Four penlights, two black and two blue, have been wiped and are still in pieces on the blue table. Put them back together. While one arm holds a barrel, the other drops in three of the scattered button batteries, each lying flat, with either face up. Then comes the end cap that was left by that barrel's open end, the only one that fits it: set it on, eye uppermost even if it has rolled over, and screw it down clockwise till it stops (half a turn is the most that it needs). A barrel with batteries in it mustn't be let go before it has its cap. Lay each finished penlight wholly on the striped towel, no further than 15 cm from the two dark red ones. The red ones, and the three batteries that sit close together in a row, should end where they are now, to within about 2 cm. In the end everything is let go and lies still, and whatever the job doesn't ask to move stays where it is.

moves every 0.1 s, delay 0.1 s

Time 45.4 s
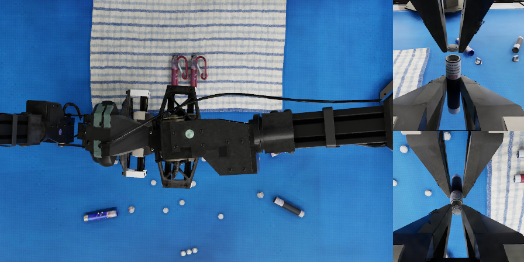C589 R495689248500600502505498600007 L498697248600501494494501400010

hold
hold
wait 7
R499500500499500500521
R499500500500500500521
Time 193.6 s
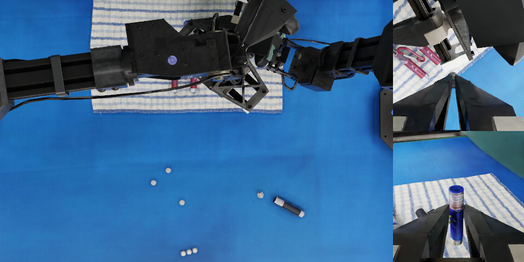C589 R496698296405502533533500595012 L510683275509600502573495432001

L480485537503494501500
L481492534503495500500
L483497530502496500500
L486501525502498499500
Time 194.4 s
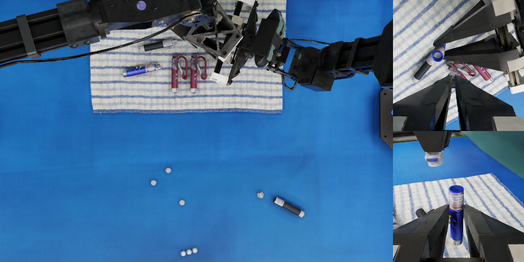C589 R496698296405502533533500595012 L499683293506600506578499438001

L496501509
L495501509
L495501508
L496500507
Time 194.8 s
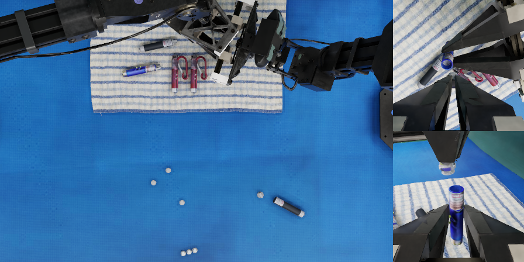C589 R496698296405502533533500595012 L498686295506600506578499437001

L497499506
L498498504
L499497503
L499495502
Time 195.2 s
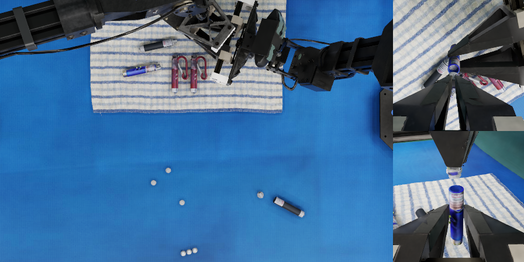C589 R496697296405502533533500595012 L497687297506600506578499438001

L500495501
L499495501
L499495501
L500496502
hold
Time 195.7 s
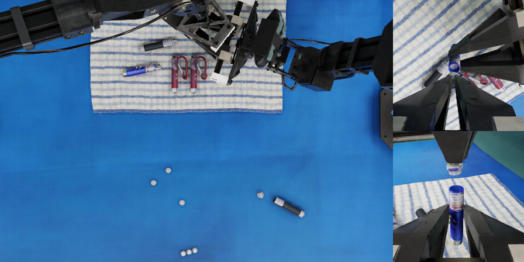C589 R496697296405502533533500595012 L497686297507600507578499438001

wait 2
L500503500499500501500
L501506501498499502500
L501508501497499503500
L502510501497500504500
L502511500498500503500
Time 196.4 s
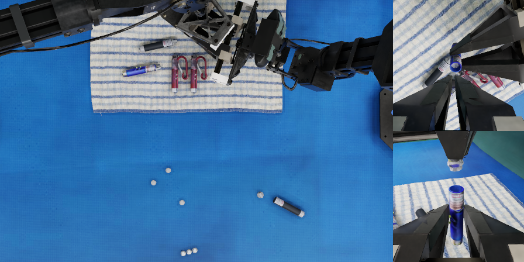C589 R496697296405502533533500595012 L497686297506600505578498438001

L502509500
L503508500
L502509499
L503508500
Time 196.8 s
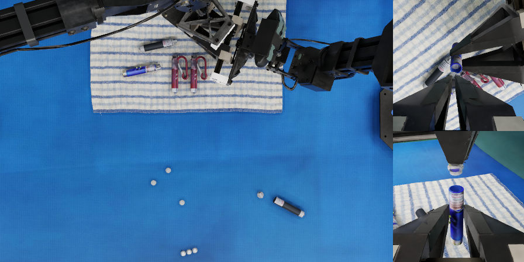C589 R496697296405502533533500595012 L497687297505600504578499438001

L502505500
L502503500
L500502500
hold
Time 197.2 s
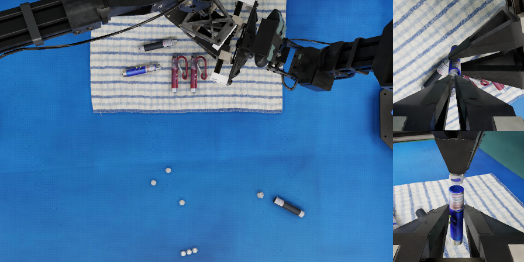C589 R496697296405502533533500595012 L497689297504600504578499438001

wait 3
L499502500
L500504500500500501500
L499506500
L498507500499500502500
L499508499
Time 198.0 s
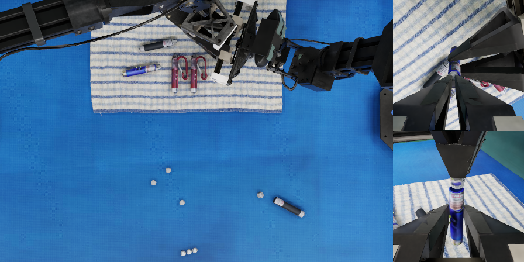C589 R496697296405502533533500595012 L497690297504600503578499438001

L499508499499500503500
L498509499
L498509501
L498510500500500503500
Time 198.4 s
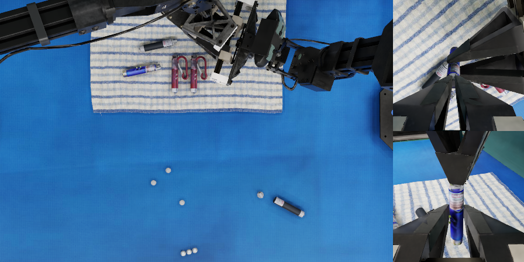C589 R496698296406502533533500595012 L498691297503600503578500438001

L497512500499500503500
L500500500500500500500
L500500500
L500499500
hold
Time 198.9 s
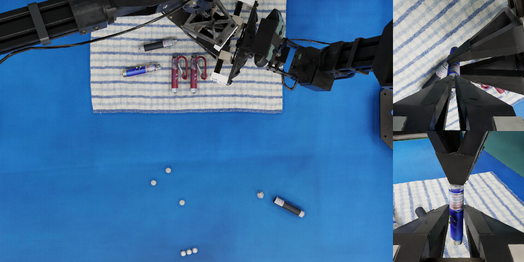C589 R496698296406502533533500594012 L498691297502600503578500438001

L500502500500504500500
L500506500500508500500
L500507499500515500500
L500508498500520500500
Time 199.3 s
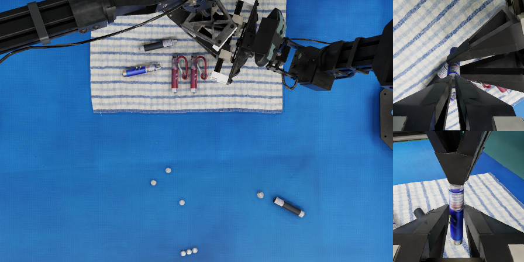C589 R496698297406502533533500594012 L498691298503600503574500433001

R499500498 L499509497500523501500
R499500498 L499508497499523501500
R499499498 L499507497499523501500
R499499498 L498507496499523501500
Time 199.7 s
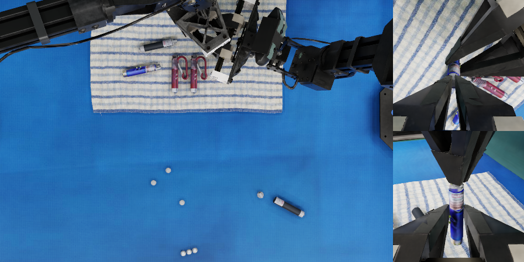C589 R496698297406502534534500594012 L498691298504600502553499415001

R499499498 L499507496500523501500
R499500498 L498507497500523502500
R499499498 L498506497500523501500
L498506496500524501500
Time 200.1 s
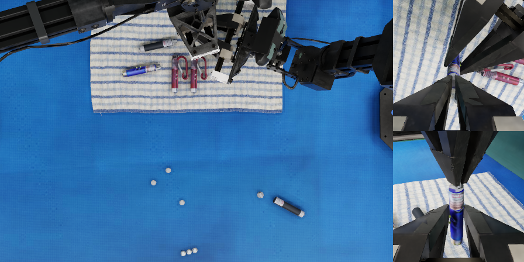C589 R496698297406502534534500594012 L499691297504600501526499403001

L498507497500524501500
L499506497499523501500
R500501498 L498506497499523501500
L498506497500523501500
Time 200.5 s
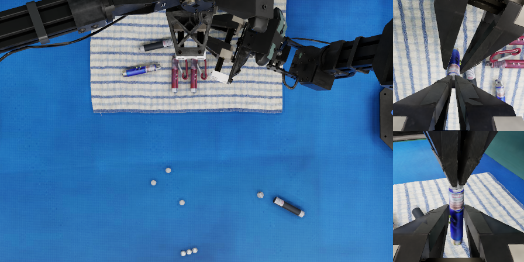C589 R496698297406502534534500594012 L499691297504600499496500400001

L498506498500523501500
L498506497500523501500
L498506497500523501500
L498506497499524501500
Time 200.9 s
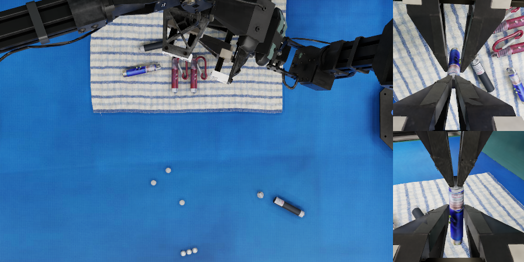C589 R496698297406502534534500594012 L499691296504600499467500406001

L497506497499523501500
L497507497499523501500
L497507498500523501500
L497506498499523502500
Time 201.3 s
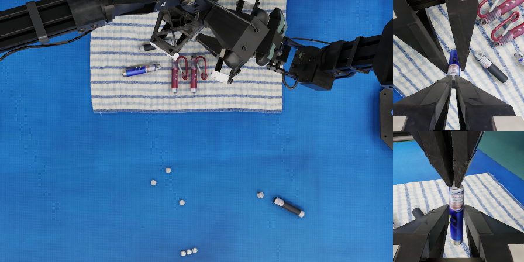C589 R496698297406502534534500594012 L498691296503600498441500419001

L497505497500524502500
L497506497499524502500
L497507498500523501500
L498506499500523501500
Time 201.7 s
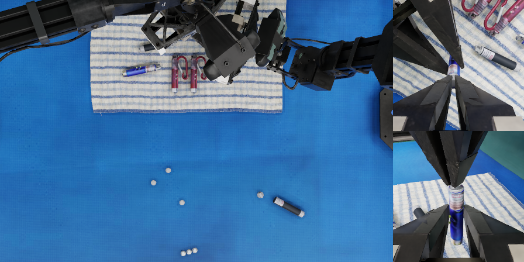C589 R496698296406502533533500594012 L498691295502600497420500440001

L498507499500523501500
L498507499499523501500
L497508499499523501500
L497507499500524501500
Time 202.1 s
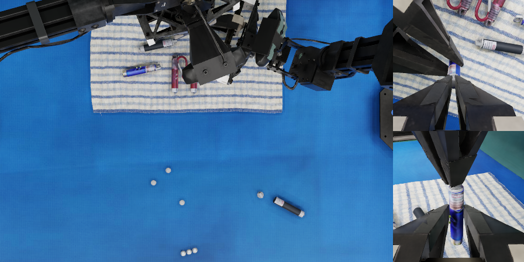C589 R496698297406502533533500594012 L497692295501600497406500466001

L497507499500524501500
L500500500500500500500
L500500500500500500500
hold
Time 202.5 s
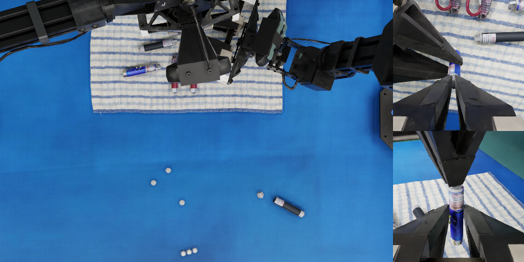C589 R496698297406502533533500594012 L497692295501600496402500482001

L500500500500503500500
hold
L500500500500507500500
L500500500500513500500
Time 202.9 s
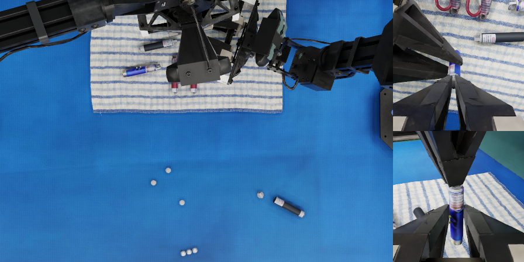C589 R496698297406502533533500594012 L497692295500600496401500484001

L499501500500517500500
L499501500500517500500
L500501499500511500500
L499501500500505500500
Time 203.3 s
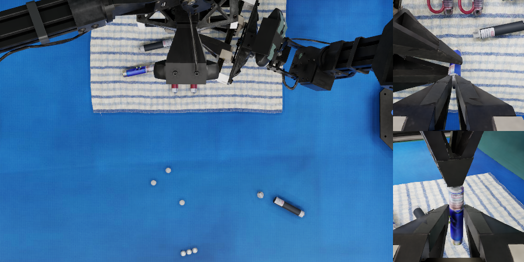C589 R496698297406502533533500594012 L497691295500600497400500502001

hold
hold
hold
L499500500499501500529
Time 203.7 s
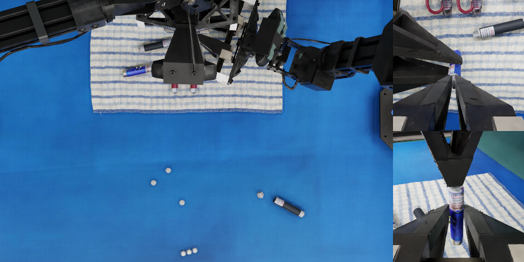C589 R496698297406502533533500594012 L497691295500600497400500504001

L499498500500501500529
L499497499499500501520
R502500508 L499496499
R502501507 L497487500
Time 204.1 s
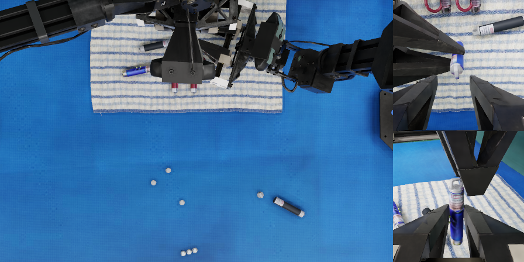C589 R495697294405501531531500595012 L497691295500600497400500505029

R502501506 L496478501
R502502505 L484480493500493499500
R502501505 L474482484501486498500
R501501503 L475487482501487498500
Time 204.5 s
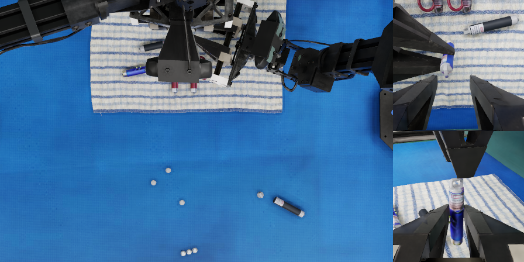C589 R495697295405501532532500595012 L493688294499600496400499500029

R502501500499500495490 L481492472500488499500
R504500498497500490490 L487496461500488500500
R506499497496500487490 L490494453500488500500
R507502497497500489490 L493496464500492500500
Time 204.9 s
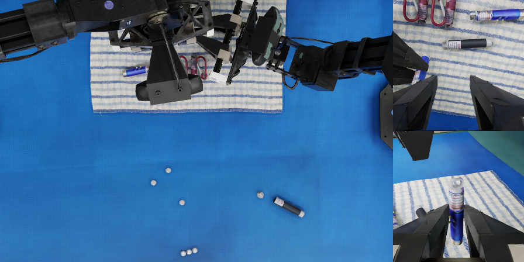C589 R496697296406508533533500594012 L487686286500600497402499483029

R507504496497500489490 L492496466500492499500
R508505495497499487490 L489496465500489500500
R508504494496499486490 L489495458500487499500
R507504494497499489490 L492497466500492500500
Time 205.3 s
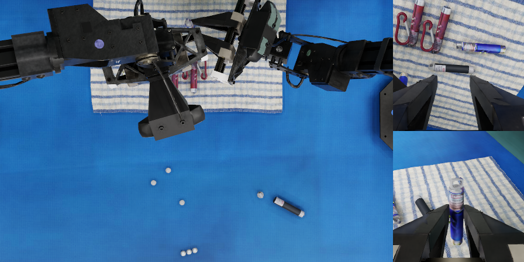C589 R497696296408521532533498594012 L485686275500600498405499470029

R507504494497499489490 L491498466500492500500
R508505493497498487490 L488499465500488500500
R508504493496498486490 L485500458500487500500
R506504494497499490490 L489499466500492499500
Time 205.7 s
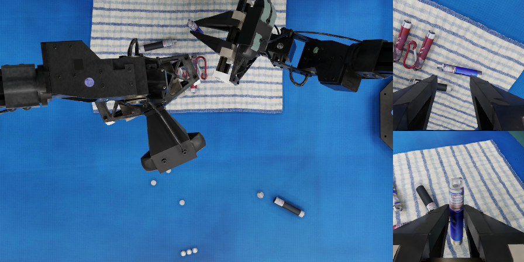C589 R499696295411534531532497595012 L482686263500600499410500457029

R506505495497499489490 L487502468500492500500
R504503495497498488490 L484504468500488500500
R504502494497498487490 L482505461500487500500
R502501496498498491490 L486503469500492500500
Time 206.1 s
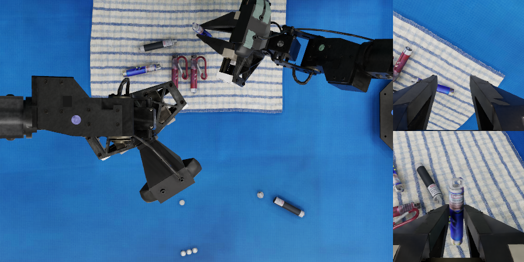C589 R502697294417548529531496595012 L478688252501600499417500445029

R501501496498499491490 L485503469499492500500
R501501496497499489490 L483505468500489500500
R502501495496498487490 L481506461500487501500
R501501496497498491490 L485504469500492501500
